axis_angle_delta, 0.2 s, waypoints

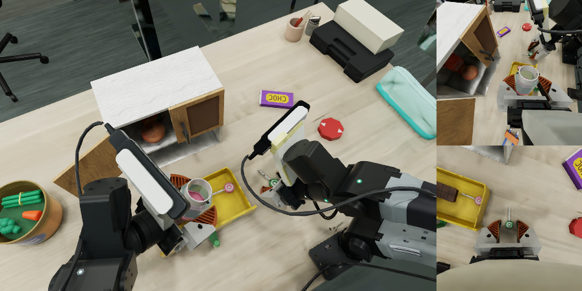R 201 -173 16, 47 15 -87, 31 -95 0, 50. L 223 27 127, 24 -76 -61, -97 -25 -8, 63. Camera 66 58 659, 41 -21 -89, -46 -89 0

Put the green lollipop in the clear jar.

right rotation: -0.49 -0.16 0.86 0.1; gripper: 1.0
left position: 0.0 0.0 0.0; gripper: 4.8
